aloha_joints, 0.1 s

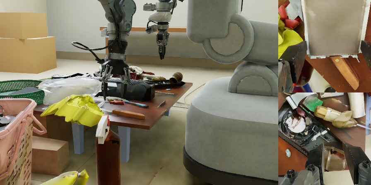R joints 29 5 -88 129 144 -39 62, 261 -315 130, 0 -1 -100, -1 -100 1, 25. L joints -37 -68 112 -116 -147 25 -52, 288 160 49, -1 22 -98, -59 -79 -17, 63. Camera -143 1069 318, 34 -91 -24, -94 -35 0
[-0.643, -1.178, 1.955, -2.018, -2.573, 0.440, -0.904, 0.62, 0.500, 0.089, -1.527, 2.247, 2.506, -0.678, 1.075, 0.25]

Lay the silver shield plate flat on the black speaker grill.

[-0.647, -1.177, 1.956, -2.018, -2.574, 0.442, -0.901, 0.52, 0.500, 0.089, -1.527, 2.247, 2.506, -0.678, 1.075, 0.26]
